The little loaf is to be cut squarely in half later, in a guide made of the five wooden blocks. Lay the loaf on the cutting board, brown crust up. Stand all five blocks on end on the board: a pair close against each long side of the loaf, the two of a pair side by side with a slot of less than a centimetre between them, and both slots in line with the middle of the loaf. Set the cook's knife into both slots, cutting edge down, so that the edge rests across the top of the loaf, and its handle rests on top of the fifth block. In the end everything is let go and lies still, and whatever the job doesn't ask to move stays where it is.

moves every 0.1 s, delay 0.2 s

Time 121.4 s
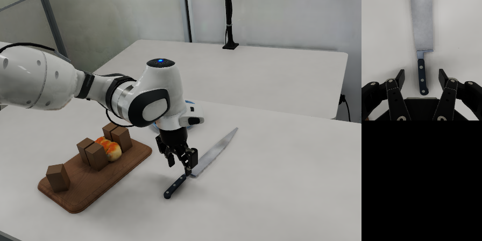C535 R472679437501600501574500432065e389567363

R503504504499494501500
R503503504499496500500
R503501504
R503500503
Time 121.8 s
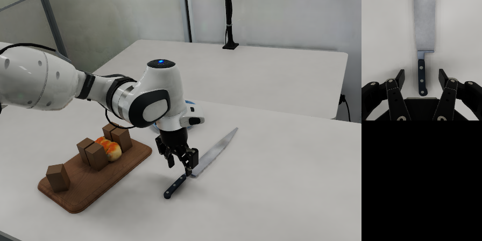C535 R472680437500600500577500436065e389567363

R502499502
hold
hold
R499499498
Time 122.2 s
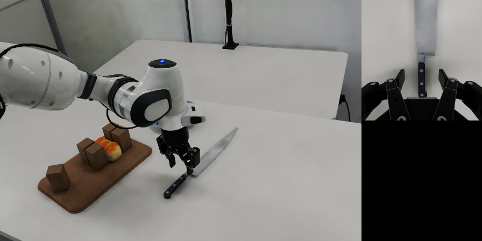C535 R473680438501600500578500437065e390568364

R498499498
R498499498
R498499498
R499499498
hold
